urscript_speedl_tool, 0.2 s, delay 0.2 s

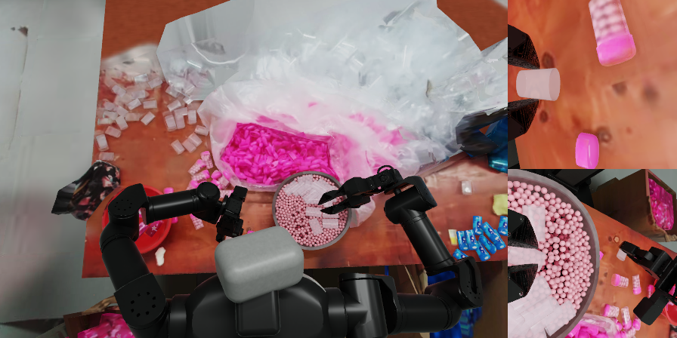R 228 1188 238, -68 71 -19, -26 0 97, 17. L -100 1339 126, -10 93 -35, 96 0 -27, 34. Camera 1373, 0 95 30, 100 0 0

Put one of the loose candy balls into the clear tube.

speedl(in_tool([-0.001, 0.000, -0.001, 0.00, 0.00, 0.00]), a=5) # right
rq_move(208) # right
speedl(in_tool([0.075, 0.093, -0.079, -0.06, 0.74, 1.02]), a=5) # left
rq_move(255) # left
